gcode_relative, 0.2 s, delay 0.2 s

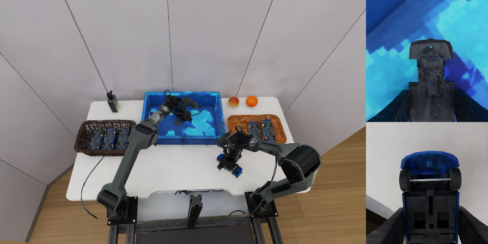R 169 -201 91, -5 -2 -100, 63 -78 -1, 49. L 502 6 17, 23 -22 -95, -69 -72 1, 44. Camera -192 35 1018, 55 -2 -84, -4 -100 0

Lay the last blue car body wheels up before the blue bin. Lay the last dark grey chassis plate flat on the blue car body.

T1 G91 G1 X-0.5 Y55.0 Z-7.9 A-1.2 B1.0 C7.1 S39.0
T2 G91 G1 X0.0 Y0.0 Z0.0 A0.0 B0.0 C0.0 S35.8
